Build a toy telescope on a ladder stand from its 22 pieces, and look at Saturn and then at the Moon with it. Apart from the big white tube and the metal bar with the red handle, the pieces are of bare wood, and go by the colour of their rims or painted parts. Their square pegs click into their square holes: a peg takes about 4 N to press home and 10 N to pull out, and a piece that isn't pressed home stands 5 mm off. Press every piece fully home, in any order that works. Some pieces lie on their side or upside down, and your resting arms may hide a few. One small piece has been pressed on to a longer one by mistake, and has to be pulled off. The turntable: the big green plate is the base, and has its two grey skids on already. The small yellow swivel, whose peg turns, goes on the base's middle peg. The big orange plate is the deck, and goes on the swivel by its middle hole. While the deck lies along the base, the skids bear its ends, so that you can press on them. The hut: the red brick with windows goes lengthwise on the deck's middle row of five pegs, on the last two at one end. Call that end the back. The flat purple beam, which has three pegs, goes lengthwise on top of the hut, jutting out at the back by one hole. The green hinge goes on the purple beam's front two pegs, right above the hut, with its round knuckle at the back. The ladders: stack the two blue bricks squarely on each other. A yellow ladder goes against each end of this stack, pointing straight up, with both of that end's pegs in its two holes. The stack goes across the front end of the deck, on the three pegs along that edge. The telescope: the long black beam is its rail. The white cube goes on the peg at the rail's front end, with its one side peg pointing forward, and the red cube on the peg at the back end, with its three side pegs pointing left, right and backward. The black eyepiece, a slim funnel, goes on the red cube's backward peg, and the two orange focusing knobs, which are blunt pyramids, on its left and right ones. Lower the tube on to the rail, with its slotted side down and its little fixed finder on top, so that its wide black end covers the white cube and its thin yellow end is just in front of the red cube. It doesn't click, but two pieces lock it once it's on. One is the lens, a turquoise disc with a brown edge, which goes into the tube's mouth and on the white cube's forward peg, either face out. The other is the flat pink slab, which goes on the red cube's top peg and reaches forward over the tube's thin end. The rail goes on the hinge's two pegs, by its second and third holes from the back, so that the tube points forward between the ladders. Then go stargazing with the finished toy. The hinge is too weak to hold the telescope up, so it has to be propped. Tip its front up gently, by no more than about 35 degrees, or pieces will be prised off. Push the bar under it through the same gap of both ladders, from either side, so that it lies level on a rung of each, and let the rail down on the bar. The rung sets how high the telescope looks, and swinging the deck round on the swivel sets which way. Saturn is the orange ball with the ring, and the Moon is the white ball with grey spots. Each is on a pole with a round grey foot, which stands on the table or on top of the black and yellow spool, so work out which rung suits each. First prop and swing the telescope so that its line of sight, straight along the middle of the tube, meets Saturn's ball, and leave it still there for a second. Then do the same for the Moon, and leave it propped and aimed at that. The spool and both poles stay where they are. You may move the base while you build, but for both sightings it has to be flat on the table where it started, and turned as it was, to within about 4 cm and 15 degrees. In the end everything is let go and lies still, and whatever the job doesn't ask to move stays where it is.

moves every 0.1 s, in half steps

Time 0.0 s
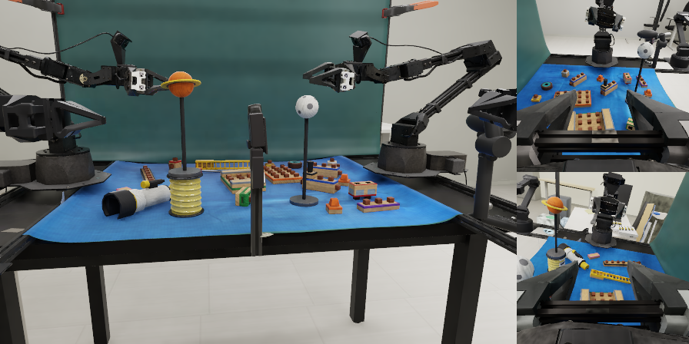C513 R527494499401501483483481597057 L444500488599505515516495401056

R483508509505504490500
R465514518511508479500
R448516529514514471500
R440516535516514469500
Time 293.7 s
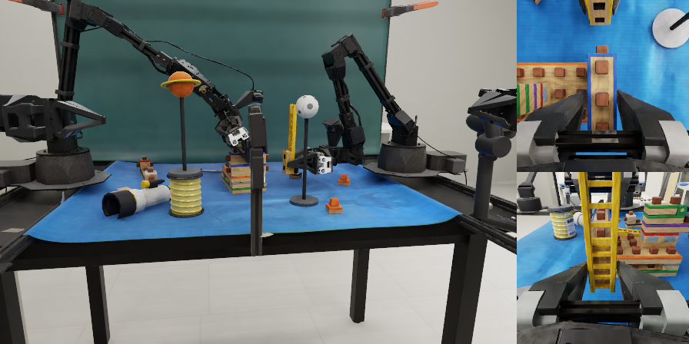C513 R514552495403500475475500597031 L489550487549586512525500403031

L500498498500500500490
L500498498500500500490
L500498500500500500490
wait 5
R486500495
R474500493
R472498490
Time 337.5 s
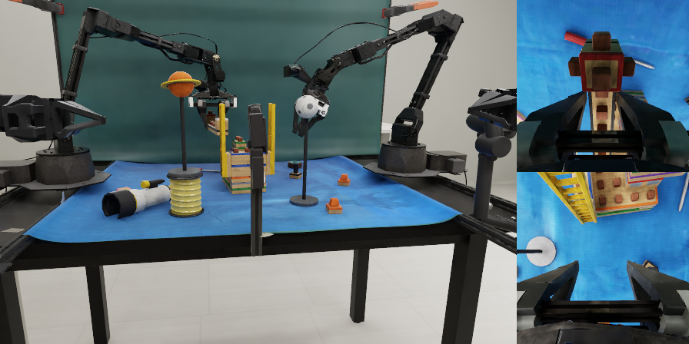C513 R521533501452587494486499599055 L460534541498600499596502529031

L572460470
L566464470
L562468457502504498490
L559472449
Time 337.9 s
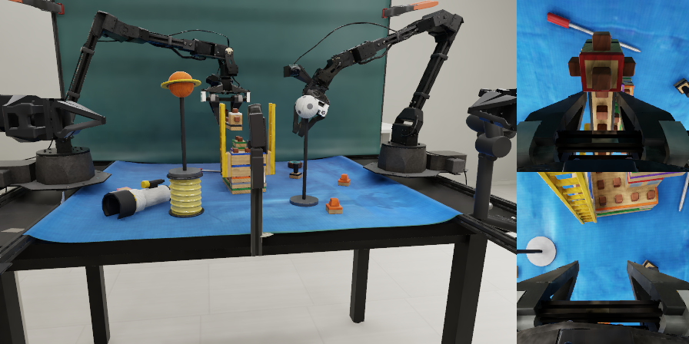C513 R521533501452587494486499599055 L471530534497600499596503528031

L559472445502504498490
L552482437
L540494434
L531498440
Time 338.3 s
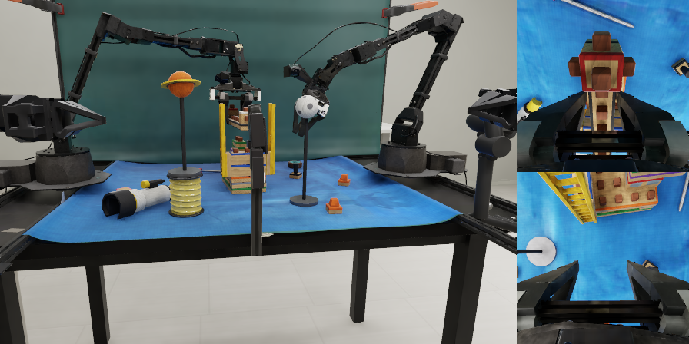C513 R521533501452587494486499599055 L478529524497600499596503527031

L525498451502502496490
L516506461
L508512472
L505512478
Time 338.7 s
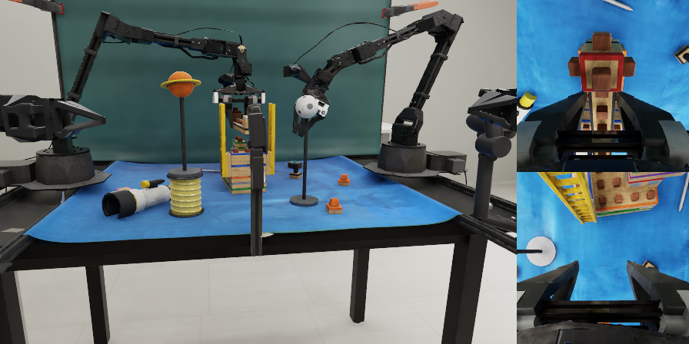C513 R521533501452587494486499599055 L481531517498600500597502526031

L505510482
L505506482
L505506482
L505506482
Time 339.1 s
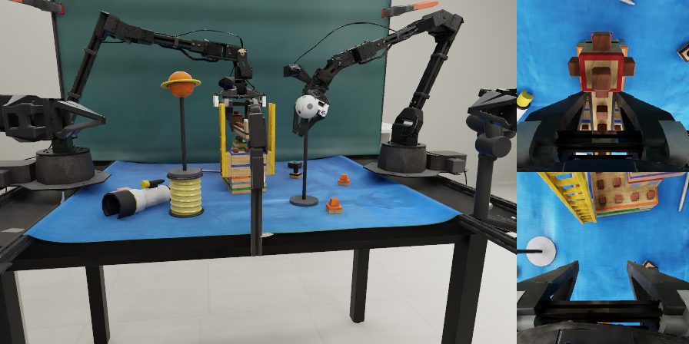C513 R521533501452587494486499599055 L482534515498600500597502526031

L505506484
L503504486
L503500490
L500498494
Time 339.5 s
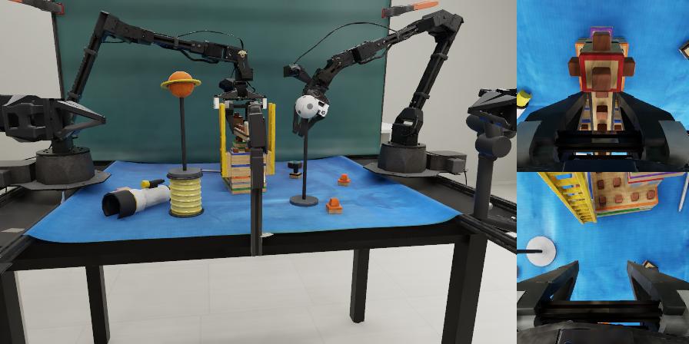C513 R521533501452587494486499599055 L482535514498600500597502526031

L500498496
L500498496
L500496496
L500496496
L500494496
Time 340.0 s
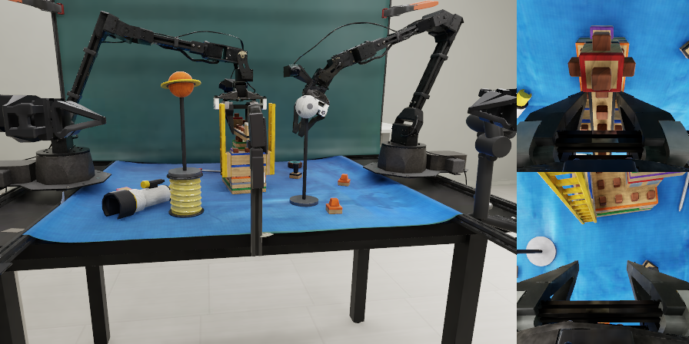C513 R521533501452587494486499599055 L482535513498600500597502526031

L500494498
L500494502
L500494500
L500494500
hold
L500494500
hold
hold
L502496500
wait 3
L498502504498500498490
L496506508
L493508510
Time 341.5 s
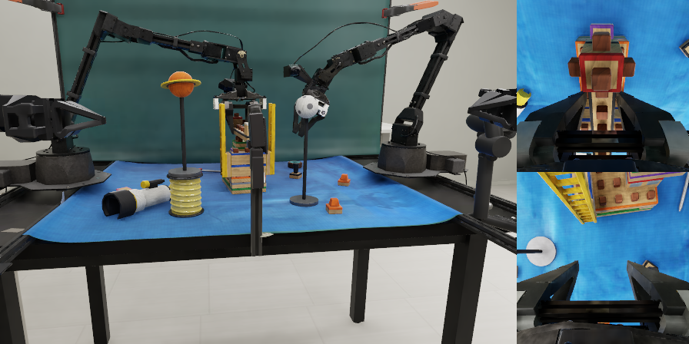C513 R521533501452587494486499599055 L482535513499600500597501526031

L495510510
L495510510
L495510510
L498510508
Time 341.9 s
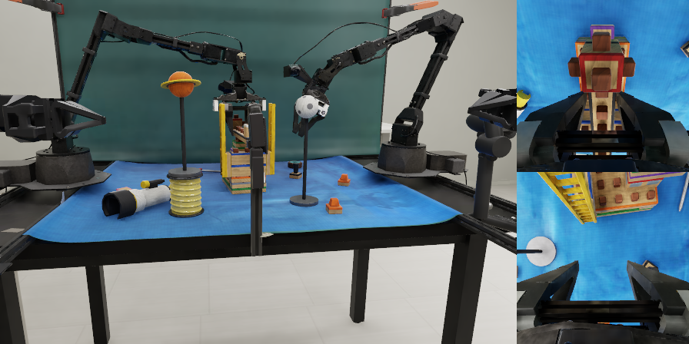C513 R521533501452587494486499599055 L482536513499600500597501526031

L495510510
L495510510
L498508508
L498506508
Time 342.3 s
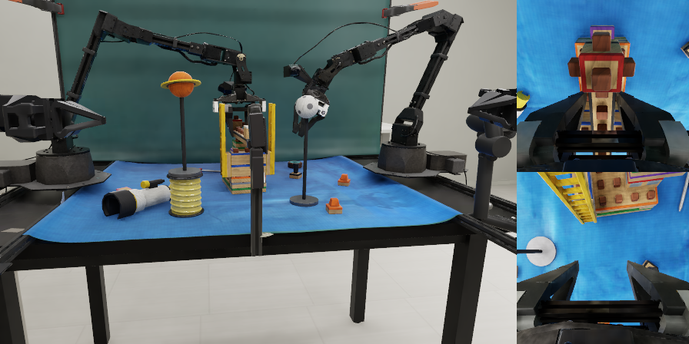C513 R521533501452587494486499599055 L482537513499600500597501526031

L498506508
L498506508
L495506510
L496506506
L498506504
L498506504
L498504504
L498504504
L498504502
L498504502
L498504502
L498504502
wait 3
L498504500
L500504502
L498498504498502500490
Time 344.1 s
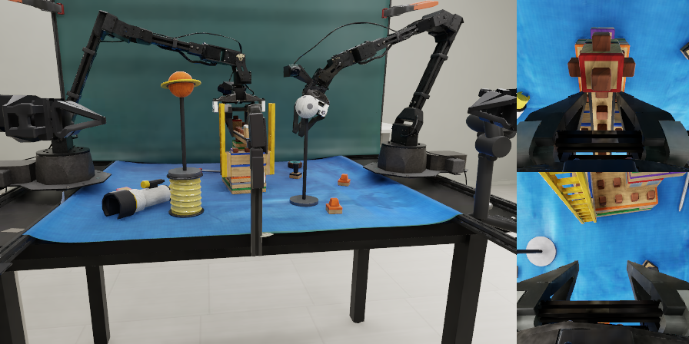C513 R521533501452587494486499599055 L482537514500600500597500526031

L500488504
L500490504
L504492500
L508494494
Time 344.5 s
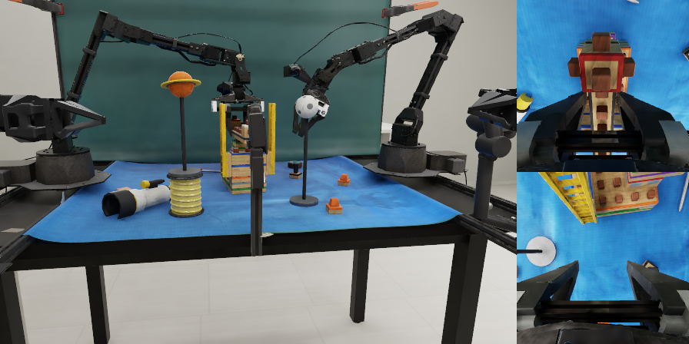C513 R521533501452587494486499599055 L480537515499600499597502526031

L508498496
L508498496
L508502494
L506504494
L506506494
L506506494
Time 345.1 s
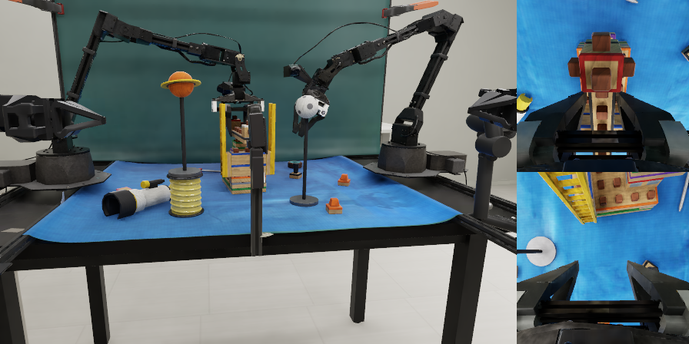C513 R521533501452587494486499599055 L481537515499600499597501525031

L506506494
L506504494
L504504492
L506504494
L506504494
L506504494
L506504494
L506504492
L504504492
L506504492
L504504492
L504504492
L504496494
L502486496
L502486496
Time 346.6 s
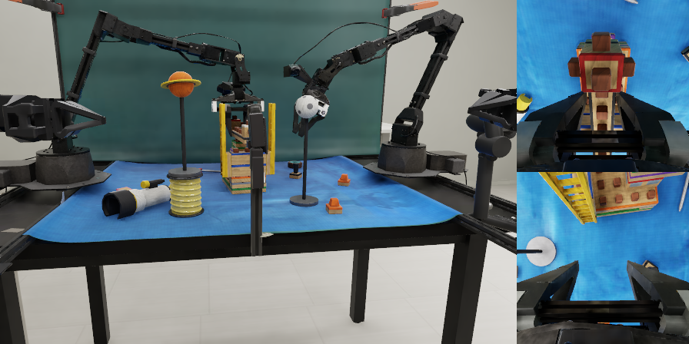C513 R521533501452587494486499599055 L480537515499600499597501525031

L504490496
L508490496
L508488494
L506490496
L508490496
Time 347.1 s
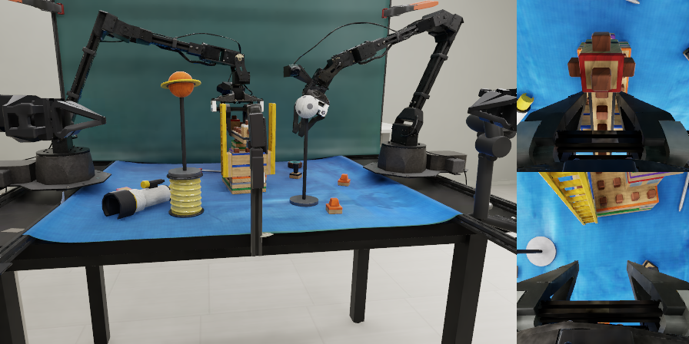C513 R521533501452587494486499599055 L480537515499600499597502525031

L508488496
L506490496
L504494496
L504494496
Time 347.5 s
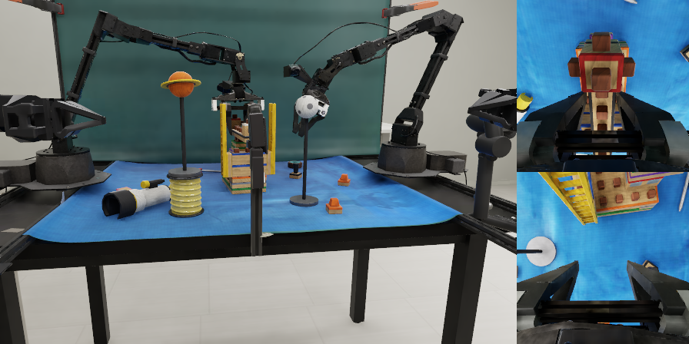C513 R521533501452587494486499599055 L481536515500600499597501525031

L502496496
hold
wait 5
L500502496500496500490
L498506492500494500490
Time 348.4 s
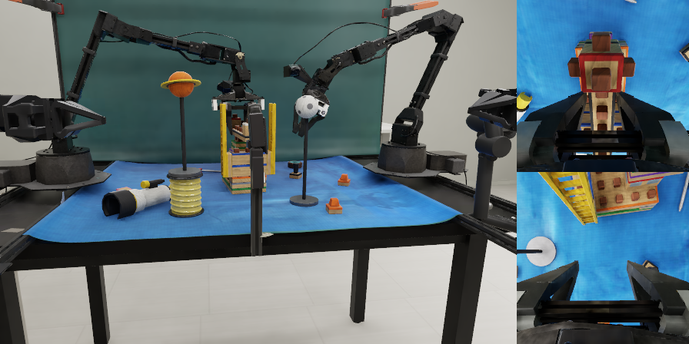C513 R521533501452587494486499599055 L481536515500600499596501526031

L498508494
L496512496
L496510498
L494512498
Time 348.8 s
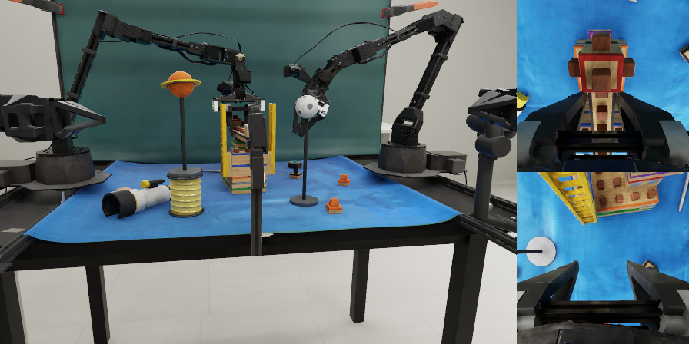C513 R521533501452587494486499599055 L481537514500600499596500527031

L494510498
L494510498
L494506498
L494506498
L494506498
L494508498
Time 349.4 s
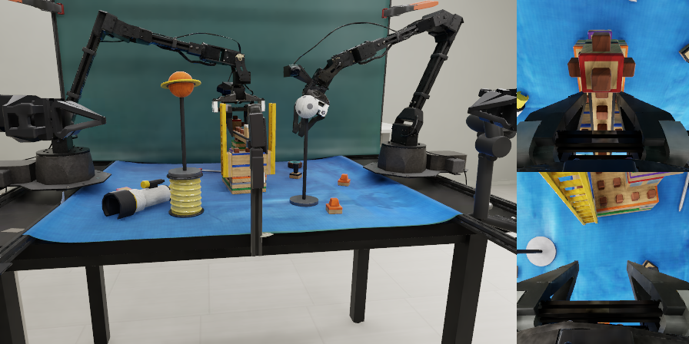C513 R521533501452587494486499599055 L481537514501600499596500528031

L494506498
L496506500
L498504500
L498506498
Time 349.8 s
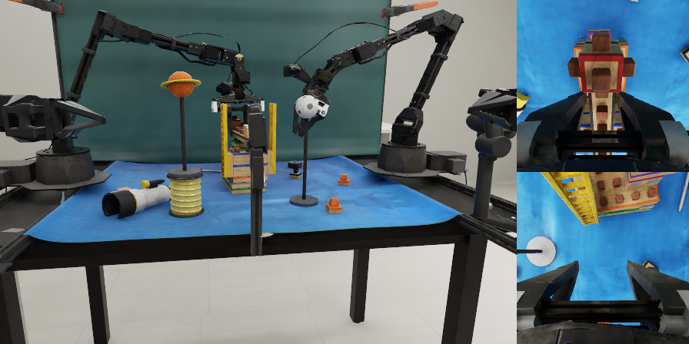C513 R521533501452587494486499599055 L481537514500600499596500528031

L498506500
L498506500
L498506500
L500504500
L498506500
L498506500
L500504500
L500504500
L500504500
L498504498500496500490
L496504498500492500490
hold
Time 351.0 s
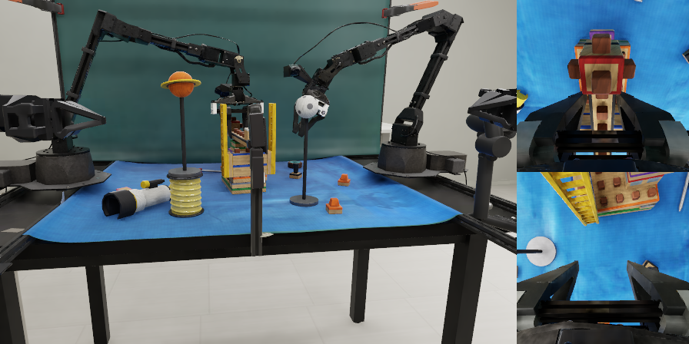C513 R521533501452587494486499599055 L480538514500600499595501531031

L498496500
L500494500
L500492500
L502492500
L500492500
L500494500
L500494500
L500494500
L500494500
L500494500
L502494500
L500496500
hold
L502496502
L502496500
hold
L502496502
L502496500
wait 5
L500502500
L500506500
L500510502
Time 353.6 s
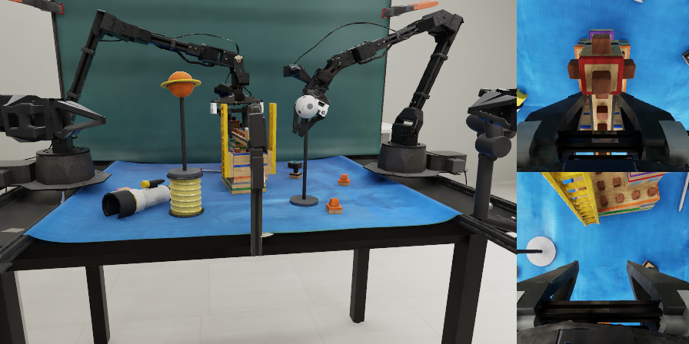C513 R521533501452587494486499599055 L480538514500600499595500531031

L498514500
L498518500
L496520500
L496522500
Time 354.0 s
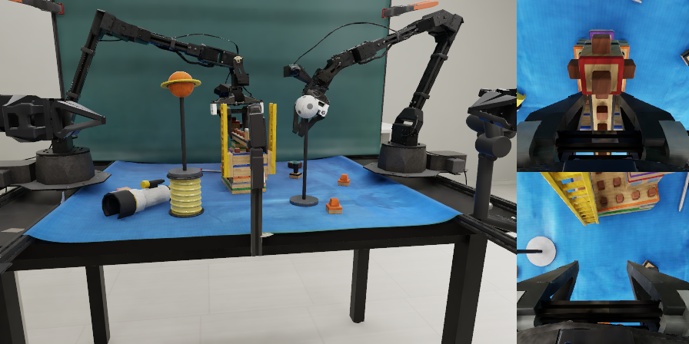C513 R521533501452587494486499599055 L481538514501600499595499531031

L498526498
L496524500
L496522498
L496522498
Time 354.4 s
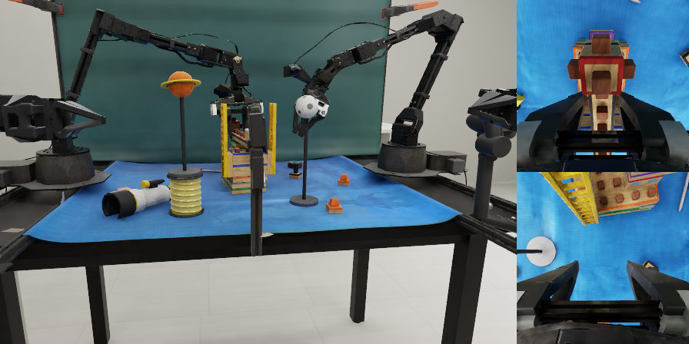C513 R521533501452587494486499599055 L481539514502600500595498531031

L496524498
L496524500
L496522498
L496512498
L496504498
L496504498
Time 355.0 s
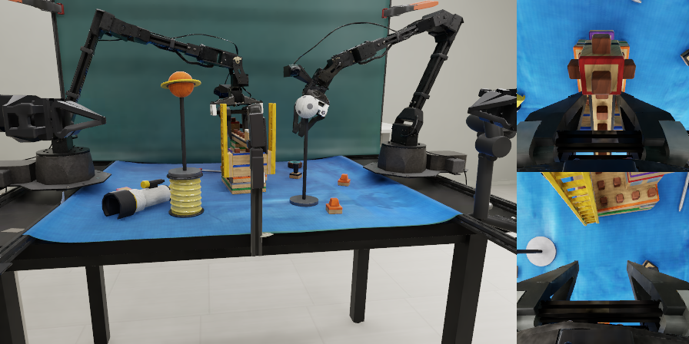C513 R521533501452587494486499599055 L480539514502600500595499531031

L498502498
L498504500
L500506500
L500506498
L500506500
L500504498
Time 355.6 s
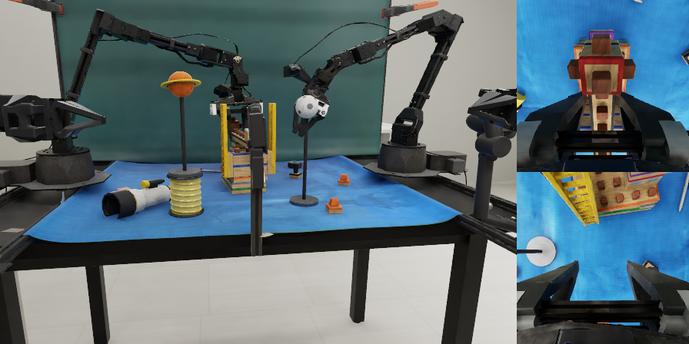C513 R521533501452587494486499599055 L480539514501600499595499531031

L500504498
L500506500
L500506500
L500504500
L500504500
L500504498
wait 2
L500506500
L500510500498500500490
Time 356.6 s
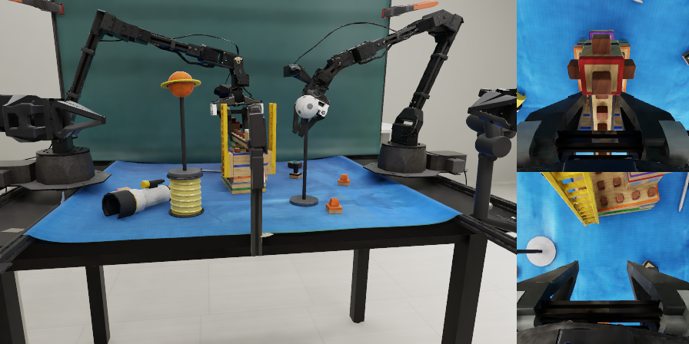C513 R521533501452587494486499599055 L480539514501600499595500531031

L498512500
L498514502496498500490
L498516500494498500490
L498518502494498500490
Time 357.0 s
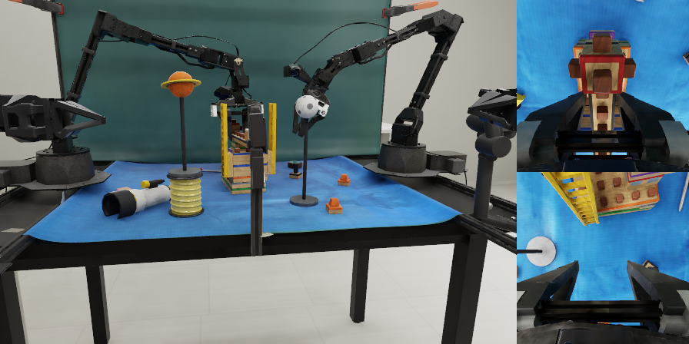C513 R521533501452587494486499599055 L481540514501600497595500532031

L498516500492500500490
L498514500488500497490
L498516502490500499490
L498516500
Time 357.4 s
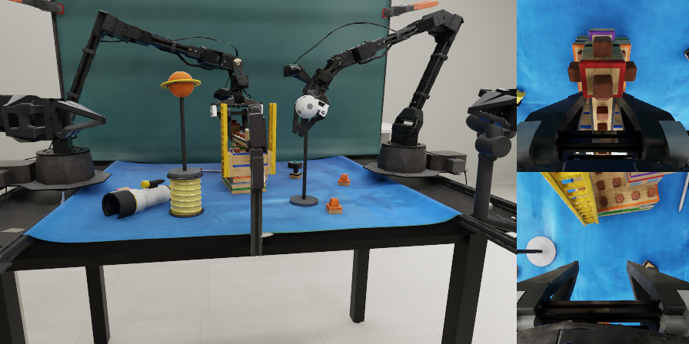C513 R521533501452587494486499599055 L481540514503600493595500531031

L496514500508498504490
L496514502518498507490
L496514502516500507490
L498514502508500504490
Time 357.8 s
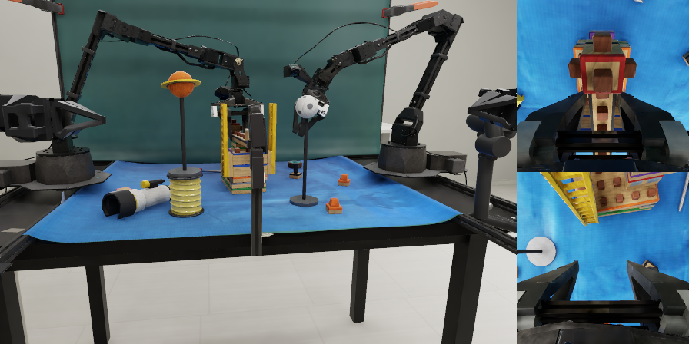C513 R521533501452587494486499599055 L481540514501600499595500532031

L498514500498500502490
L498514500492500500490
L496504502492500500490
L498494500
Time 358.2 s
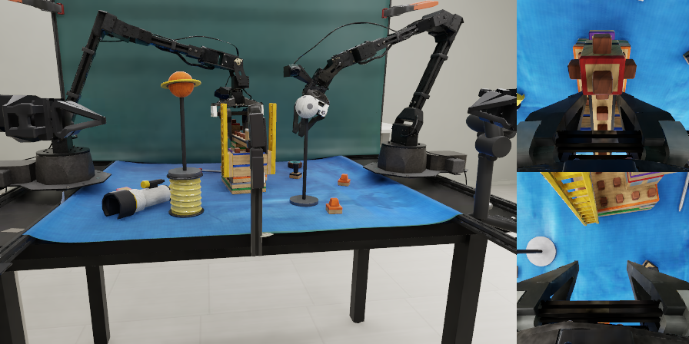C513 R521533501452587494486499599055 L481540514501600497595500532031

L496496500
L498496502
L498496502
L498496502
L498496502
L498496500
L498496502
L498496502
L500496502
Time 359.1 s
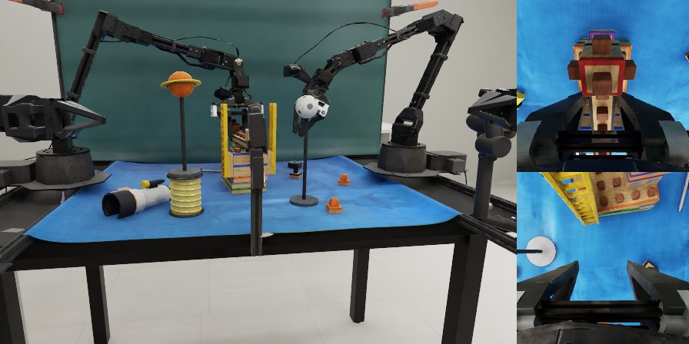C513 R521533501452587494486499599055 L480540514501600495595501532031

L500496502
L500496502
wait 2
L500496502
hold
L500496502500498500514
L500496502500498500513
L502498502502500498509
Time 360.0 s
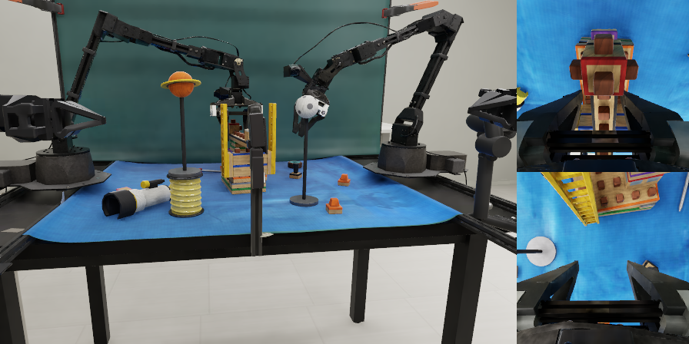C513 R521533501452587494486499599055 L480540513500600495595502532042

L506496502
L504498502
hold
R518512503496508492500 L500478502
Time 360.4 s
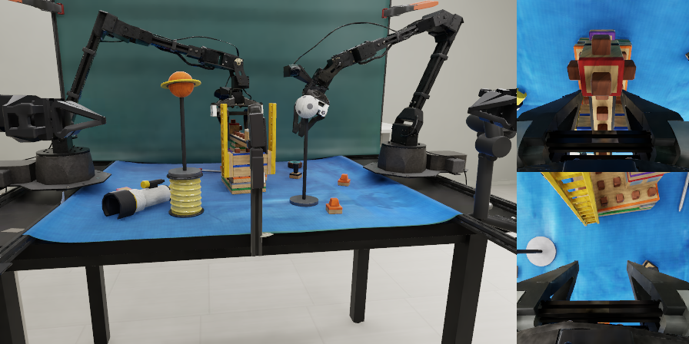C513 R522533501452588494486499599055 L480540514500600495595501532042

R536526506495514484500 L500458502500500500500
R553540511493520476500 L492434494500504500514
R561544513494524472500 L487416485500508498514
R549534513495520478500 L489428487500506496508
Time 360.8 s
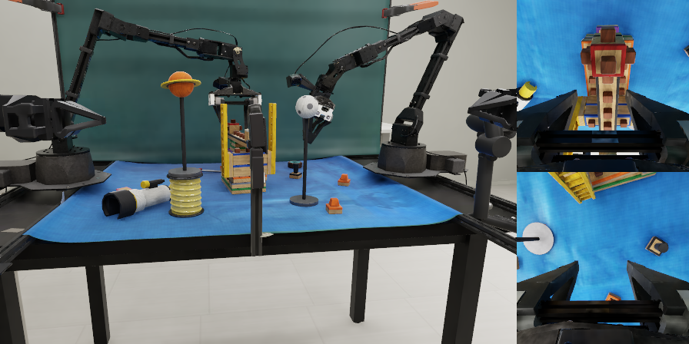C513 R529539502464593495497504600056 L478531513499600495595503530055

R547532513497520480500 L473438482502514494500
R551532513497522480500 L453448479502522496500
R551532513497520480500 L445452477502524496500
R551530513499520480500 L436468494502524498500
